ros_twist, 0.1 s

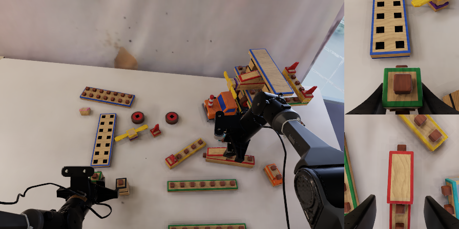R 386 -162 91, -1 26 -97, 100 -2 -2, 48. L 231 225 57, 71 9 -70, 12 -99 -1, 31. Camera 2 -36 733, 60 8 -79, 13 -99 0

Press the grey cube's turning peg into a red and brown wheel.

right_twist: {linear: {x: 0.000, y: 0.000, z: 0.000}, angular: {x: 0.00, y: 0.00, z: 0.00}}
right_gripper: {position: 0.050}
left_twist: {linear: {x: 0.000, y: 0.000, z: 0.000}, angular: {x: -0.05, y: -0.02, z: 0.00}}
left_gripper: {position: 0.000}
